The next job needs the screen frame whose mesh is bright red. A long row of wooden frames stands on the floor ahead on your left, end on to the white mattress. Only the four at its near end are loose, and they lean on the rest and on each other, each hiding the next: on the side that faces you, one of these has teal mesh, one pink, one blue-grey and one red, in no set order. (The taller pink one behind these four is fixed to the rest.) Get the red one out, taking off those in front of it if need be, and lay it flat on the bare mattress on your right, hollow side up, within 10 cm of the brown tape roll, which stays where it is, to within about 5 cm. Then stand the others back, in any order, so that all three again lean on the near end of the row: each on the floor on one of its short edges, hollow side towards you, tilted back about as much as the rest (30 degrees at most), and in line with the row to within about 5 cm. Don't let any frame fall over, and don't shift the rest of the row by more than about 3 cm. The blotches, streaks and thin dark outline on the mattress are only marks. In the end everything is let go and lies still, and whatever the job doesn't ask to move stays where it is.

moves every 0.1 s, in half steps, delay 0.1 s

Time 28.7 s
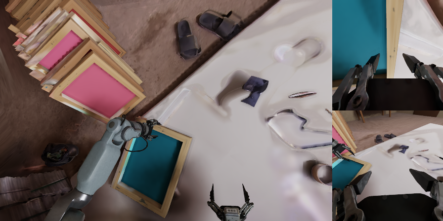C568 R497683218496557582600500505102e512608072 L414722272519598506535487593066e363630186

L469422511514492501500e439488478
L463436514516488500505e437488474
L456446519520488502500
L459454516520486502500
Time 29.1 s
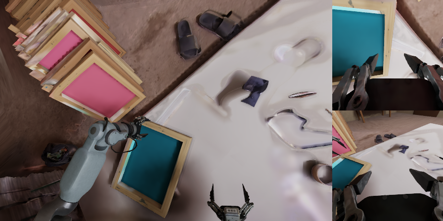C568 R497683218496557582600500505102e512608072 L405708275517597518527478594072e351628181

L454454519521484504500
L454454521520484502505
L454454519522484502505
L450454519522482502506
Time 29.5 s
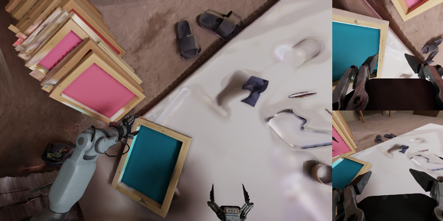C568 R497683218496557582600500505102e512608072 L395698279512593534517464592076e344628173

L454456517520484502500
L452454521521484504500
L452454519521484504500
L454454519520484502505
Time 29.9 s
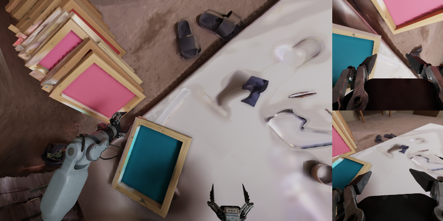C568 R497683218496557582600500505102e512608072 L384688284504586551505449586080e339627165

L452456519520482502505
L450456519520482502505
L452456519520484502500
L450456519521484504500
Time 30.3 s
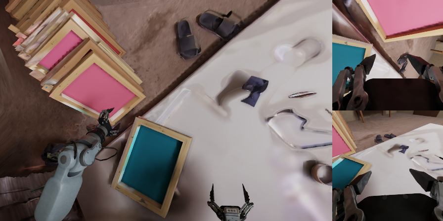C568 R497683218496557582600500505102e512608072 L373679289495577563495436577086e337628160

L450456519521482504500
L450456519520482502505e527522469
L452458519520484502505e537528468
L454460517520482500506
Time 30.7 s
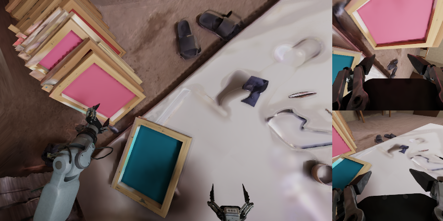C568 R497683218496557582600500505102e512608072 L364670293486568572489426567089e339629155

L450458517520482502500
L452456519520482502500
L452458519520482502500e555530484
L452458519520482502505e567534485
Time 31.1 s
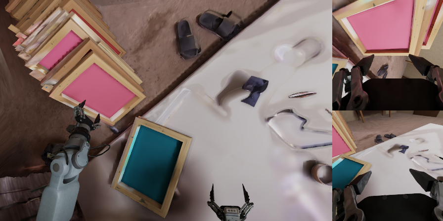C568 R497683218496557582600500505102e512608072 L352659298473553580483415550093e345633152

L449464515520482500505
L448462518520482502506
L452466517518484502500e555520504
L467476513512488501500e557520506
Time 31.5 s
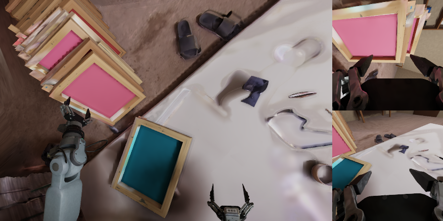C568 R497683218496557582600500505102e512608072 L342651301463540584479409535100e354637151

L477486508506492499500
L488492505
L496498502e512504501
Le512504501
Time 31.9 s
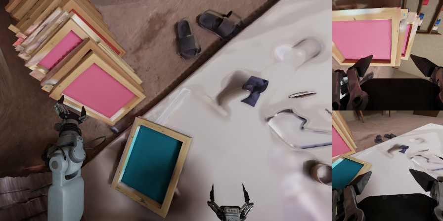C568 R497683218496557582600500505102e512608072 L339649302460538583478408531100e359639151

hold
hold
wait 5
L499502508
L496504517
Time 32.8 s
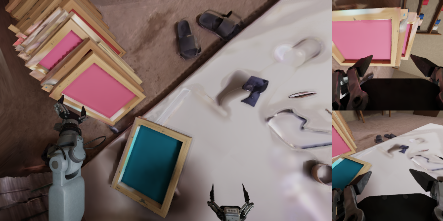C568 R497683218496557582600500505102e512608072 L339649303460538583478408532100e361640153

L488506535500498498491
L483508550500498498491
L480510558500498498487
L480512558498498498491e512492557
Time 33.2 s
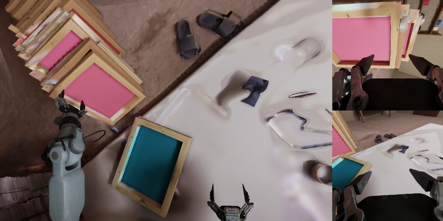C568 R497683218496557582600500505102e512608072 L336651312459539583476408532090e362639161

L480512558498498500487
L478512559500498500491
L476516557500498498487
L477518553498500498491
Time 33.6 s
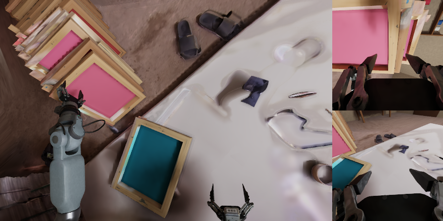C568 R497683218496557582600500505102e512608072 L333652322459539582476408532077e363637170

L483512532498500500494
L483510526500498500489
L485512530500500500490
L487514530500500498493
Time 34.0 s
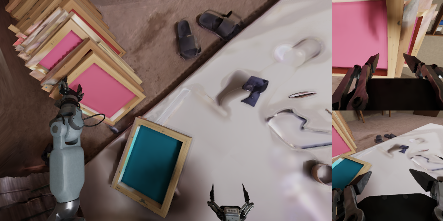C568 R497683218496557582600500505102e512608072 L329655330459540582476409532065e363634178

L488512521
L490508515500498500493e488490515
L491506513500500500493e485490512
L491506513500500502495
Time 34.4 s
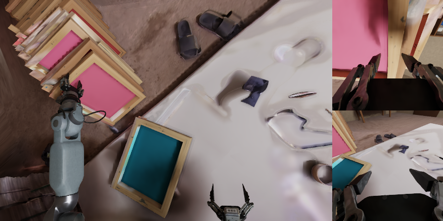C568 R497683218496557582600500505102e512608072 L327657334459540582475409532057e363632182

L493506513
L495508513
L495506513
L499504506
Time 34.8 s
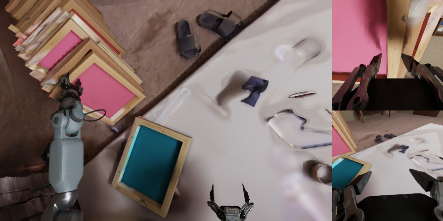C568 R497683218496557582600500505102e512608072 L326658336458540582476409532054e363631184

hold
hold
hold
L500500502500500500460
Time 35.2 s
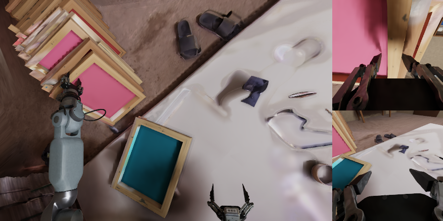C568 R497683218496557582600500505102e512608072 L325659337458540582475409532054e363631185

L500500502500500500460
L500500500500500500460
L502504498500500498468
L502504498500500498468
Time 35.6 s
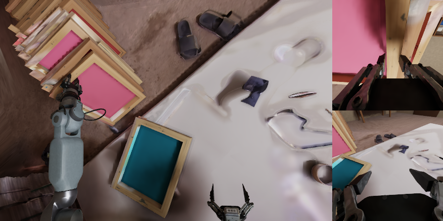C568 R497683218496557582600500505102e512608072 L326658337458540582476408532032e363631185

L500504498498500500468
L502494498
L504486496500500500490
L507460493504502502490
L509436491507502505490
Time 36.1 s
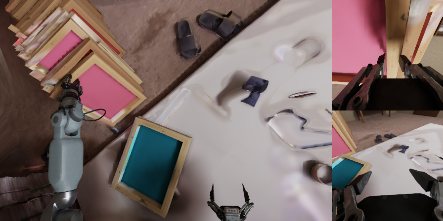C568 R497683218496557582600500505102e512608072 L327659336459542581475409534032e362631184

L509398489511500507490
L507374489515500508490
L511366489515500510490
L512370485513500511490
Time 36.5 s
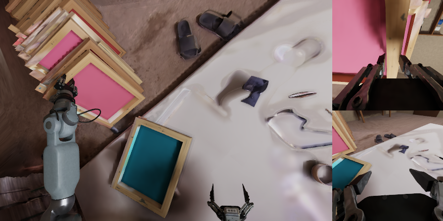C568 R497683218496557582600500505102e512608072 L330643331458538582477408531032e360632180

L514378484513500509490
L513384487515500508490
L507408491513500507490e510504501
L502430496509500505490e519504504
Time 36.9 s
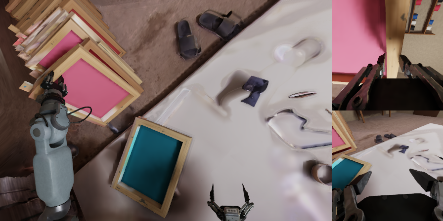C568 R497683218496557582600500505102e512608072 L333627328457532584481405526032e358632179

L496456498506500503490
L492464503506500503490
L490466503506498503490
L490468503506498503490
